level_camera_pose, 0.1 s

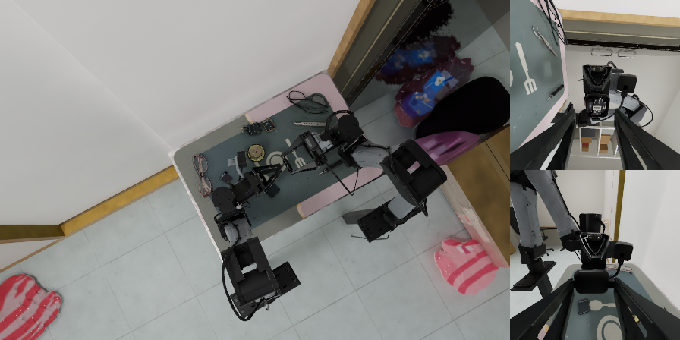R 101 1131 171, -86 0 -50, -50 2 86, 56. L 62 1135 152, 85 1 53, -3 -100 6, 53. Camera 1288, 0 99 13, 100 0 0
R525783293414500450450502586056 L516784288585501553497400506053

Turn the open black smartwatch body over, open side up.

R525782293413500450450502587052 L516782288586500551499400502053
